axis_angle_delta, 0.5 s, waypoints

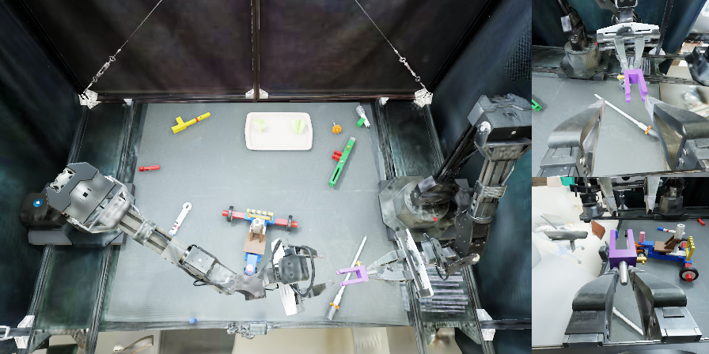R -205 -265 186, -17 97 -16, 98 16 -6, 10. L -202 -150 225, 17 -93 -32, -98 -18 1, 49. Camera -319 -5 974, 41 -2 -91, -2 -100 2

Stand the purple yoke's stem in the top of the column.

right position: 1.1 1.1 0.0; rotation: 0.98 -0.21 0.04 7.9; gripper: 0.0
left position: 0.0 0.0 0.0; gripper: 4.9
